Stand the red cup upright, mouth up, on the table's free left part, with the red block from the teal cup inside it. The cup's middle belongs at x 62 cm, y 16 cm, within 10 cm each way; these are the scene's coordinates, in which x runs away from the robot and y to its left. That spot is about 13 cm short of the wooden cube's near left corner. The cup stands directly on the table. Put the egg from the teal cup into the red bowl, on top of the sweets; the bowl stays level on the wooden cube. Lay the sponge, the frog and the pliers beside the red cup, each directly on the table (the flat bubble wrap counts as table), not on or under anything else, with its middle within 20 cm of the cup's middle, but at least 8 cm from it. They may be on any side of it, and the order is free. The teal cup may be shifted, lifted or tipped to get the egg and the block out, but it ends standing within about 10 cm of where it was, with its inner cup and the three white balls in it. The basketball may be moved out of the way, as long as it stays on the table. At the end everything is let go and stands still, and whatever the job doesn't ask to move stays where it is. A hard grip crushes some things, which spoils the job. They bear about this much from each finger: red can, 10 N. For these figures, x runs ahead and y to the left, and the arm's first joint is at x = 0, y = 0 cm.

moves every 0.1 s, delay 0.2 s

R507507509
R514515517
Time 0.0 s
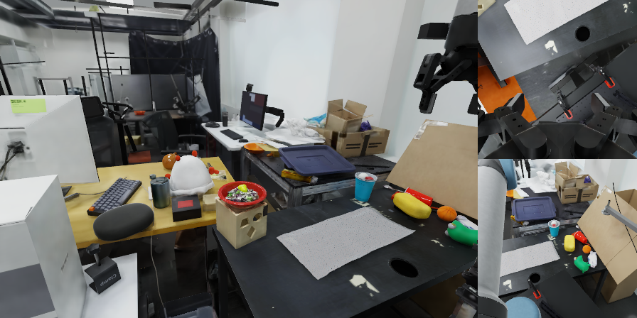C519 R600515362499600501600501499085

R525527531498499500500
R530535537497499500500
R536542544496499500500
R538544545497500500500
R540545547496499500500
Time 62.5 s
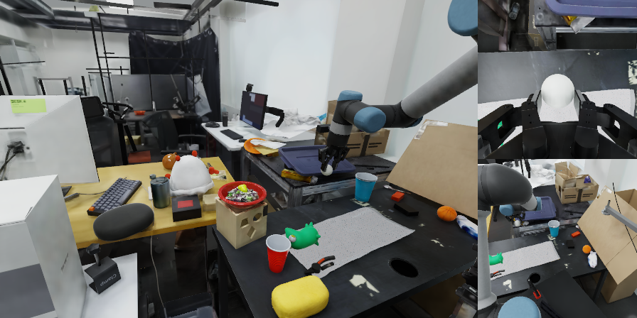C519 R586586467494599515593501536041

R434486464501494500490
R434487464501495500490
R433487464501494500490
R433486464501494501490
R433487465501494501490
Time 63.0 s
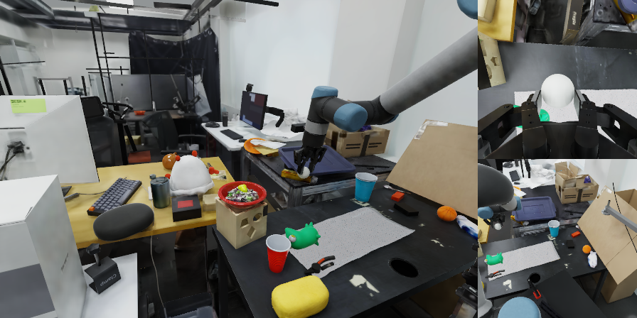C519 R557583450493599515590500544041

R433489465501495501490
R431494467501496500490
R431499468
R435504472
R440507474
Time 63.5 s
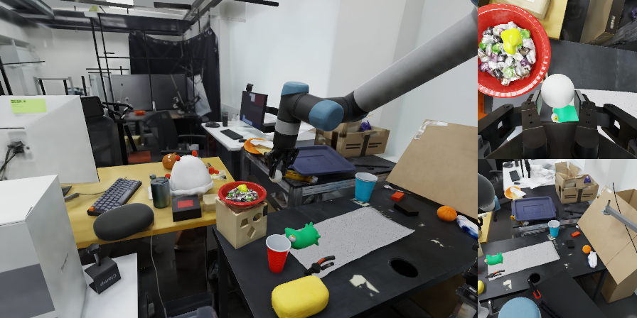C519 R527580434492599515586500551041

R454507481
R464506486
R482503494
R490501498
R498499501
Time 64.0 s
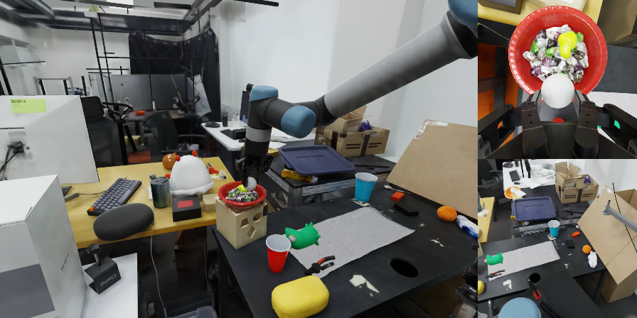C519 R508583425492599515586500551041

R498499501
R498500501
R498500501
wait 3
R493504510
R487508519
R486513521
R490516517
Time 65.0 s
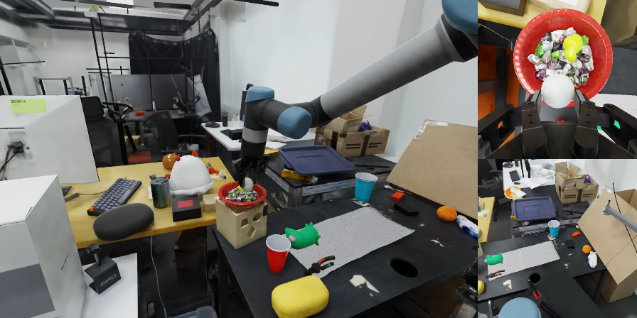C519 R506584428491598515586500551041

R496517509
R499517505
R502511502
R502507501
R502502501500499500516
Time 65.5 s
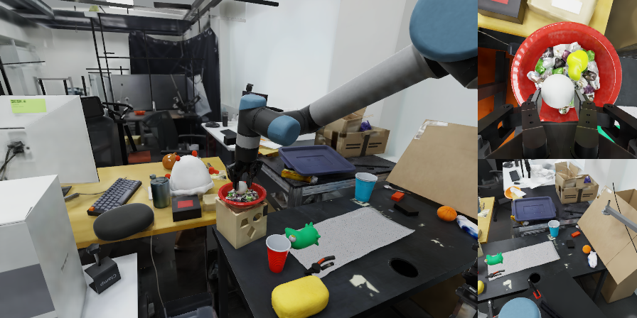C519 R503590432491598515586500551041

R501501501500499500516
R502501501500499500516
R502501500499500500511
hold
hold
